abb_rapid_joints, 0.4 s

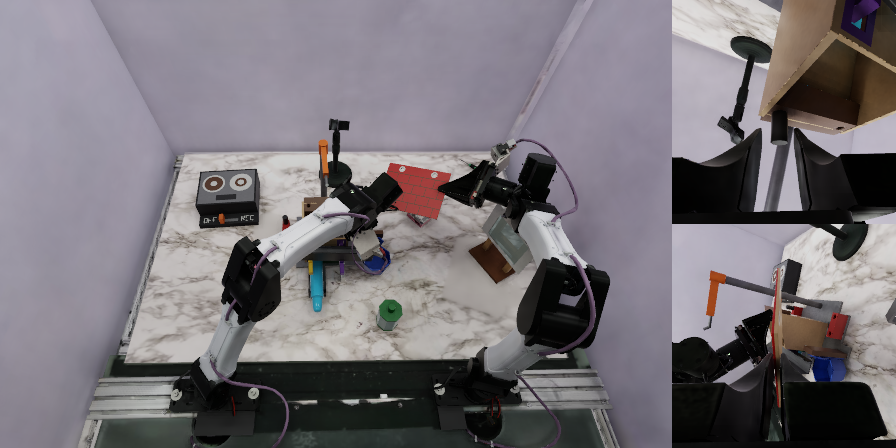R joints -15 93 68 -1 -66 40, 413 -244 261, 60 78 -18, 25 -39 -88, 5. L joints -49 124 119 -63 -30 105, 420 7 191, 59 11 -80, -46 86 -22, 30. Camera -158 45 954, 56 -2 -83, -2 -100 2
T_ROB_R: MoveAbsJ [-15.2,92.9,68.1,-1.0,-65.6,40.0], vmax, fine, tool0;
T_ROB_R: g_MoveTo 4.9;
T_ROB_L: MoveAbsJ [-48.7,124.2,118.5,-63.1,-30.4,104.7], vmax, fine, tool0;
T_ROB_L: g_MoveTo 29.7;

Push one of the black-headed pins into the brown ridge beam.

T_ROB_R: g_MoveTo 0.0;
T_ROB_L: MoveAbsJ [-48.7,124.6,118.1,-62.9,-30.3,104.7], vmax, fine, tool0;
T_ROB_L: g_MoveTo 30.3;
